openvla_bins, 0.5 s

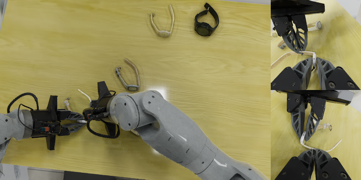R -119 55 976, -54 5 84, -18 -98 -6, 0. L -157 90 978, 77 2 64, -8 99 7, 8. Camera 988, 0 -28 -96

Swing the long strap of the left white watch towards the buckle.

117 128 128 128 128 126 0 128 128 128 128 128 128 0
